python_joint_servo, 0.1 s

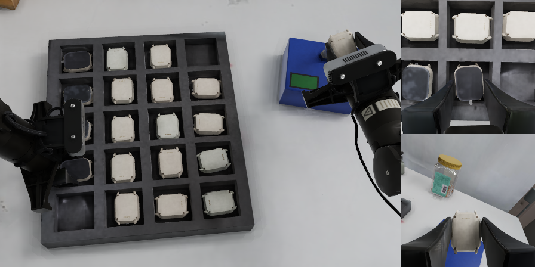R joints -8 89 -24 2 -45 -23, 387 -243 169, 96 13 -26, 21 -91 35, 37. L joints -6 94 -39 -30 38 93, 238 171 42, 4 -32 -95, -99 -11 0, 38. Camera -10 0 724, 41 -5 -91, -1 -100 5
right.servo_j([-0.132, 1.553, -0.418, 0.039, -0.784, -0.401])
right.gripper.move(0.037)
left.servo_j([-0.104, 1.645, -0.687, -0.516, 0.662, 1.628])
left.gripper.move(0.038)

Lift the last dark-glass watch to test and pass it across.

right.servo_j([-0.107, 1.474, -0.410, 0.069, -0.710, -0.412])
right.gripper.move(0.026)
left.servo_j([-0.104, 1.598, -0.718, -0.472, 0.732, 1.570])
left.gripper.move(0.028)
